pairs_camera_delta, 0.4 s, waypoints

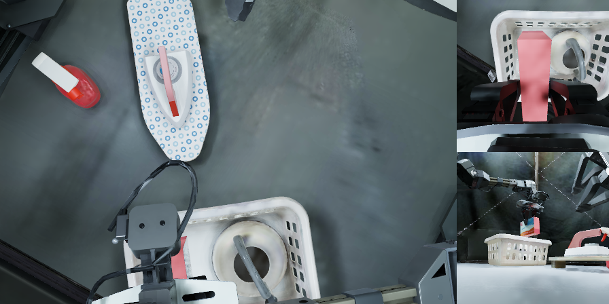R 14 -198 625, -5 96 27, 25 -25 93, 48. L -64 179 543, 0 8 100, 99 -14 1, 29. Camera 759, 0 -7 -100

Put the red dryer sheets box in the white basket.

R: position x=+0 y=+0 z=+0 rotation rx=-0.1 ry=+0.0 rz=+0.0 grip=+1 | L: position x=+0 y=+7 z=+86 rotation rx=+0.0 ry=+0.0 rz=+0.2 grip=-4
